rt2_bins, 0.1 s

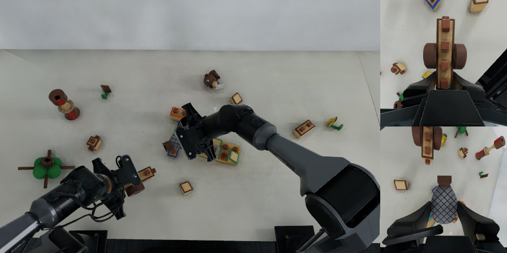R 293 20 136, 13 52 -85, 81 43 39, 55. L 154 210 95, 18 -2 -98, -87 -47 -15, 31. Camera 2 2 849, 42 1 -91, 1 -100 0

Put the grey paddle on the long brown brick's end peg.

0 122 132 118 123 136 127 218 128 128 128 128 128 128 255
